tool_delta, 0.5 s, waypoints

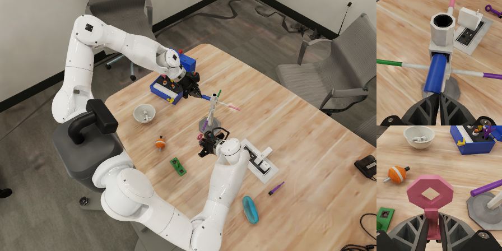R 62 958 480, -47 68 56, 72 -8 69, 12. L 55 888 696, 62 77 -17, -26 0 -96, 0. Camera 1146, 0 86 51, 100 0 0

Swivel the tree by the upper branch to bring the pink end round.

R500500500500500500488 L516452514480500524501
